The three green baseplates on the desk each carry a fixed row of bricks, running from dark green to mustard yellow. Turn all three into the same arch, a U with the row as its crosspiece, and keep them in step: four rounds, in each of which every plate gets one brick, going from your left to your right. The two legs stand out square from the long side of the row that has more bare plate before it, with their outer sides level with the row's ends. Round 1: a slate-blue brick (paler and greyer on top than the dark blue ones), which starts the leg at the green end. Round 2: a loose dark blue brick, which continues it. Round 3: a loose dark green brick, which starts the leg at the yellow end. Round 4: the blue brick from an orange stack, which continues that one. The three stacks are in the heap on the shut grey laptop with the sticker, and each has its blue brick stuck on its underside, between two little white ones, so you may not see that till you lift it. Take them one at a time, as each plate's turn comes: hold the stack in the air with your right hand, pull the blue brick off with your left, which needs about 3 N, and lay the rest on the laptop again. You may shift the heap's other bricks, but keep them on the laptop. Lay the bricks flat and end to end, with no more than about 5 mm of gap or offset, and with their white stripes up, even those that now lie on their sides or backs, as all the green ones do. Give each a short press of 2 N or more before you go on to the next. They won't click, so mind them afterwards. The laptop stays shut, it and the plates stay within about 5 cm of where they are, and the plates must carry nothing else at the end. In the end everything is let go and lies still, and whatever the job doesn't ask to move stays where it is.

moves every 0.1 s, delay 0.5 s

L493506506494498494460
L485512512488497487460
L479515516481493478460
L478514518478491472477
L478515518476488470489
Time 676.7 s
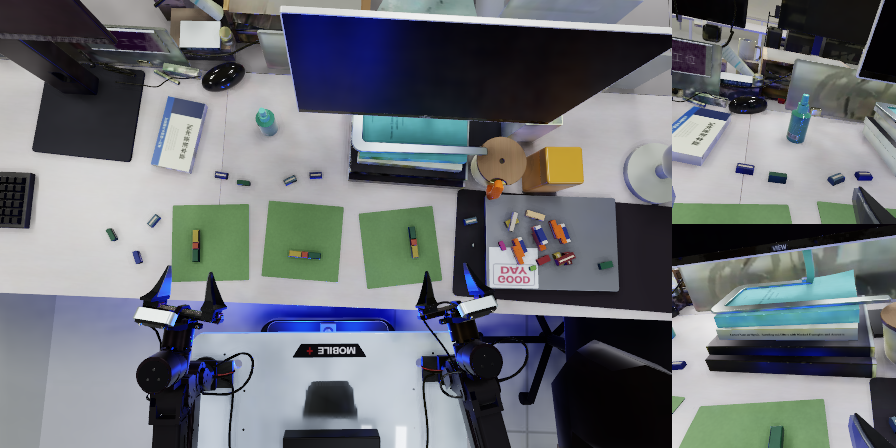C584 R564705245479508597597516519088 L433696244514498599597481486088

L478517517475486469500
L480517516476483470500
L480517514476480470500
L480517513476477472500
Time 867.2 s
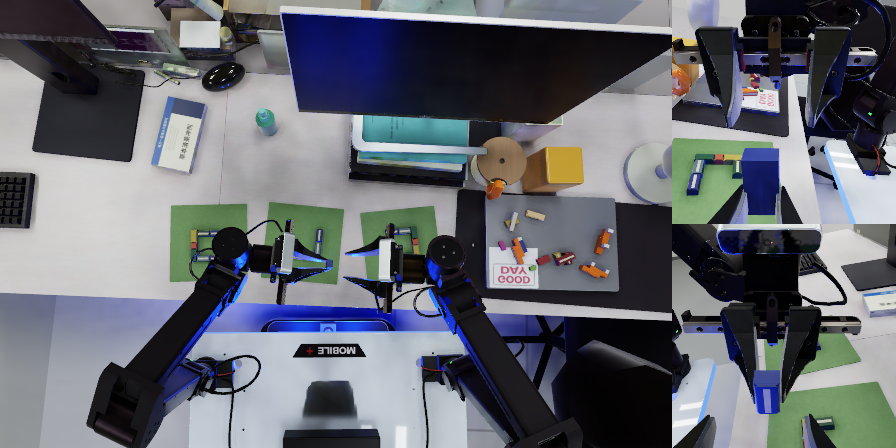C584 R508690245402517505508518598039 L502696245599505491492481402015

R497499503
R499499503
R499498503
R499498503
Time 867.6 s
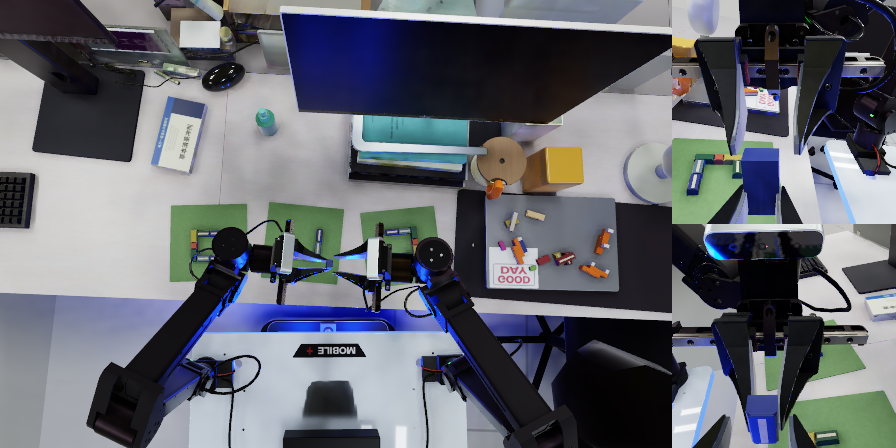C584 R503691246401516505508519598029 L502696245599505491492481402015

R499498503
R500499501
hold
hold
R500500500500500500472
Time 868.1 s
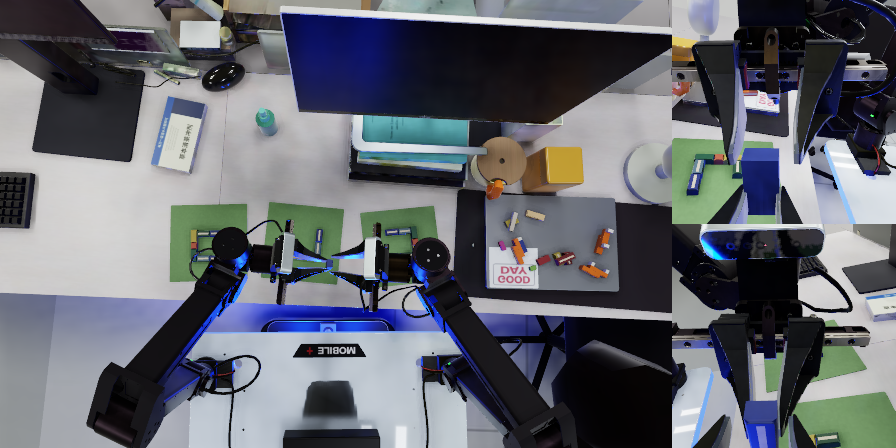C584 R502691246401516506509519598029 L502696245599505491492481402015

R500500500500500500472
R500500500500500500485
R500500500500500500487
R500500500500500500487
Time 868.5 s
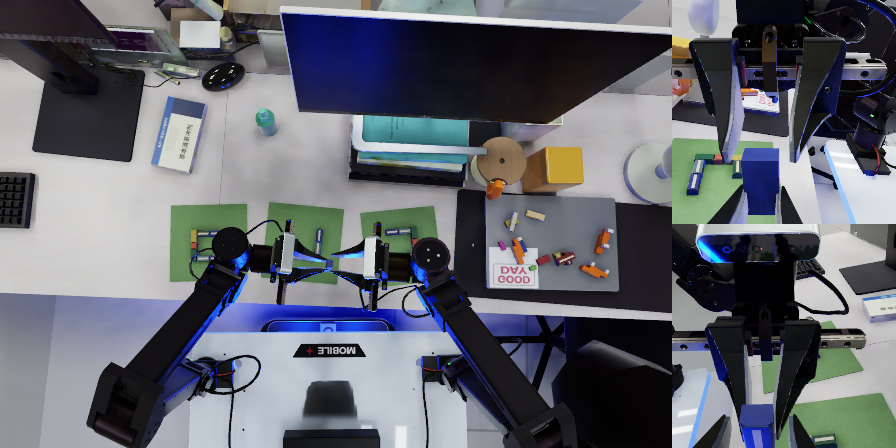C584 R502691247401516506509519598029 L502696245599505491492481402015

R500500500500500500487
L500500500500501500514
L500500499500500500514
L495499500500500500510
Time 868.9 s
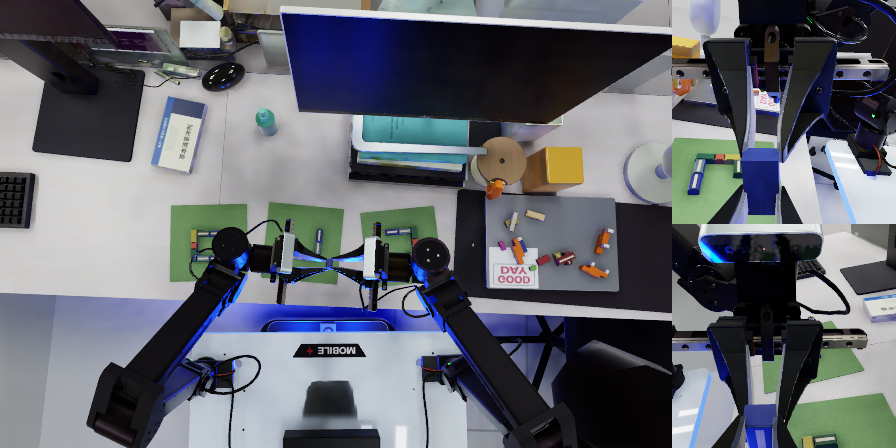C584 R502691246401516506509519598014 L502696246599505491492481402015

L490499502
L479498502
L472499502
R502508504504501496490 L465501501499496502500
R503517508508502493490 L462503500497492503500
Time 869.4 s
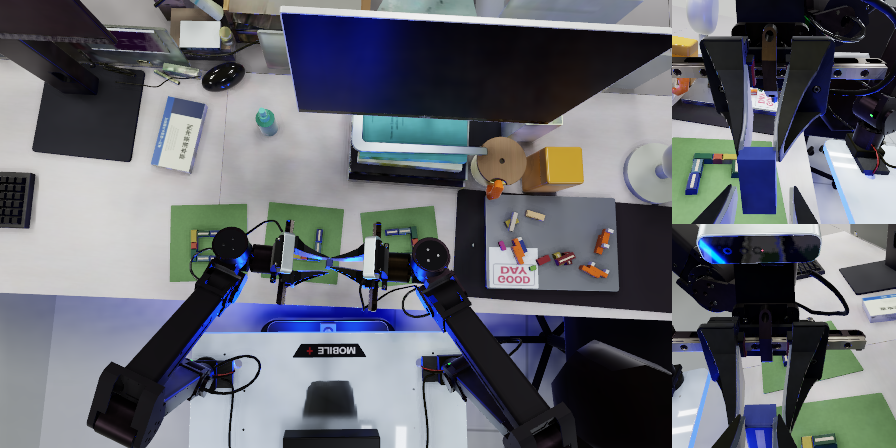C584 R502691246401516506509519598014 L502696245599505490491481402027

R494530513517502482490 L452508498491481508500
R484539516524501474490 L445512497487472512500
R481539515528497468490 L444515498484467515500
R484537514527494466490 L447518499483466516500
